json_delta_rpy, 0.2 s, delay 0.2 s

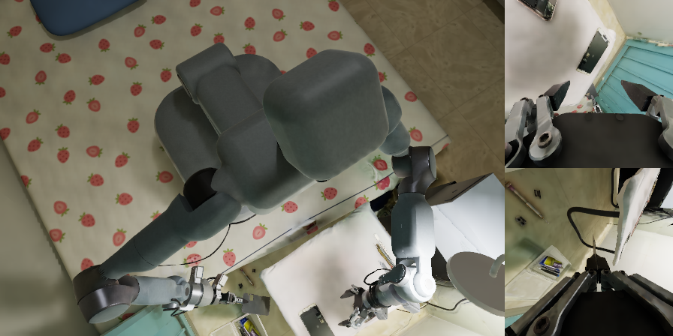R 302 -326 222, 62 57 -54, 19 56 81, 2. L 472 -62 382, 7 -61 -79, 51 -66 55, 92. Camera 124 -184 1516, -19 12 -98, 54 84 0

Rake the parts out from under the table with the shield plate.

{"right": {"position": {"x": 18.3, "y": 2.4, "z": 35.3}, "rotation": {"roll": 0.6, "pitch": -5.7, "yaw": -2.6}, "grip": 0.00}, "left": {"grip": 0.91}}
